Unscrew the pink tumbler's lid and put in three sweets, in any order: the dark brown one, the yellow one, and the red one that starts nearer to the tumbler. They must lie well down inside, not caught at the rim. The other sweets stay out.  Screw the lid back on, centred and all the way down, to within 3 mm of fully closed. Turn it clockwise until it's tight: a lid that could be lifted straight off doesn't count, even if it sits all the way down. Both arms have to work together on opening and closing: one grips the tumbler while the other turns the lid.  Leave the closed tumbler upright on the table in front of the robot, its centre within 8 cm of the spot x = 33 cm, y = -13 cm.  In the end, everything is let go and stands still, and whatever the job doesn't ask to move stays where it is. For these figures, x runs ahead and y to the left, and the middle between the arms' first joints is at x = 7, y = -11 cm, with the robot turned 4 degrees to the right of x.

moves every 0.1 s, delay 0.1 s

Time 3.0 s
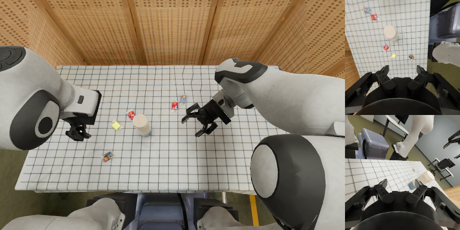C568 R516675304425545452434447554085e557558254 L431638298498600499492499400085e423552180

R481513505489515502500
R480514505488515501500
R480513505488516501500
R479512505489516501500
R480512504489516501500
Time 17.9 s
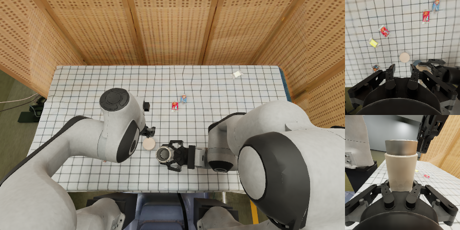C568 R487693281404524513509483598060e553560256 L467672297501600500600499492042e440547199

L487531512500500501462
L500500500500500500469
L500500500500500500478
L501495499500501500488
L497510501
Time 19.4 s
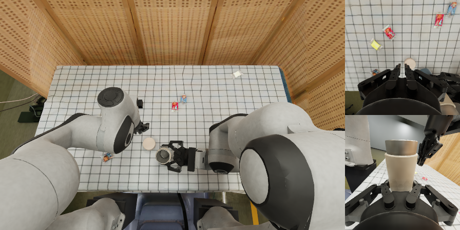C568 R487692280404523514509478597060e553559255 L460682304501600499600499503018e438545217

L489514526501487501540
L488514525501487501540
L488516525500487500540
L489516526500487500536
L489517525500487500527
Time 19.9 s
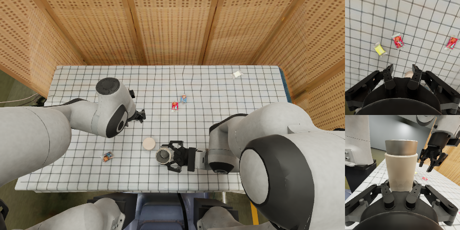C568 R487692280404523514509478597060e553559255 L454689316501600500597499525058e431547235

L490519523500487501518
L490522521500488500509
L491523521501489500500
L494524516501490500500
L496521511500492501500
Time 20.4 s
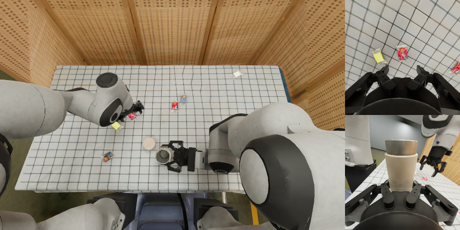C568 R487692280404523514509478597060e553559255 L448700328501600499588499548085e420554254

L498518508500494501500
L498509505
L498508504501498500500
L499508503501497500500
L499510504
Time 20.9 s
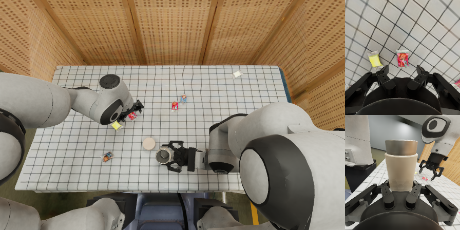C568 R487692280404523514509478597060e553559255 L447707331500600500583500556085e419558261

L499509503500498500500
L499506503500497500500
L499506503
L500508503500498500500
L500507503
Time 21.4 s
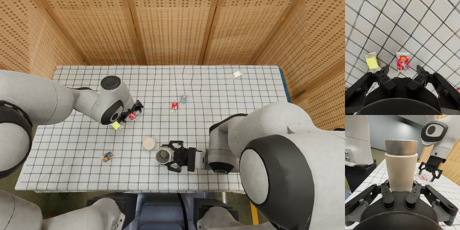C568 R487692280404523514509478597060e553559255 L446711332500600499580500559085e418561265

L500503502
hold
hold
hold
L500497500501500500460
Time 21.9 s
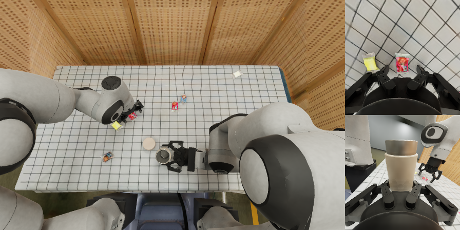C568 R487692280404523514509478597060e553559255 L446713333500600499580500560085e418562266

L500495500501500500460
L499496499500500500460
L500499498500500500460
L500500498499500500460
L501500499500500500460
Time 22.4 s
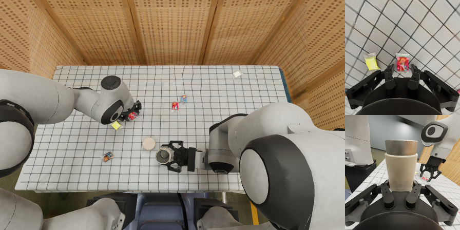C568 R487692280404523514509478597060e553559255 L446711333500600500580500560048e419561265

L500501499499500500460
L500501499499500500463
L500501499499500500463
L500501499500500500464
L501485497496502498490
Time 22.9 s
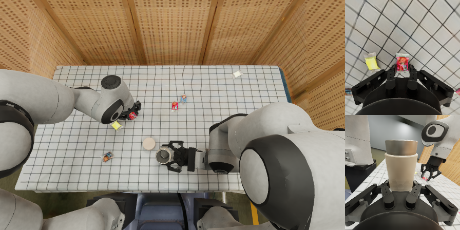C568 R487692280404523514509478597060e553559255 L446711333500600500580500560036e419560264

L502468495492503497490
L508451489487505495490
L514445484485507495490
L522453475482507494490
L520458476483506494490
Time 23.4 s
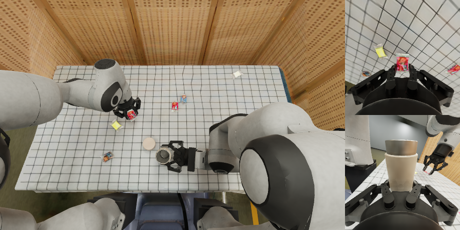C568 R487692280404523514509478597060e553559255 L450693326506598479585506553036e419555255

L519461475483507494490
L519461475483507494490
L520460475483507494490
L520460476484507494490
L520460475484506494490
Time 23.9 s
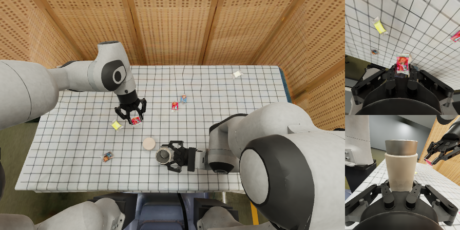C568 R487692280404523514509478597060e553559255 L460674312512585449592510538036e421552251

L520461475483506495490
L520465475484507495490
L520469476484507495490
L520475476486506495490
L519479477487505496490
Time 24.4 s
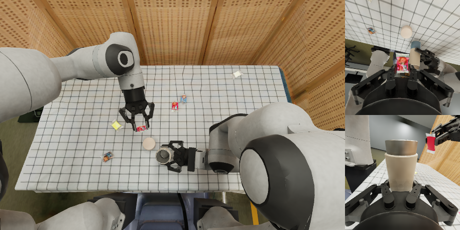C568 R487692280404523514509478597060e553559255 L470658300512567426596510525036e421554253

L519484476487505496490
L520487474487505496490
L521492474487505496490
L521496474488505496490
L519499476489505497490e508508513
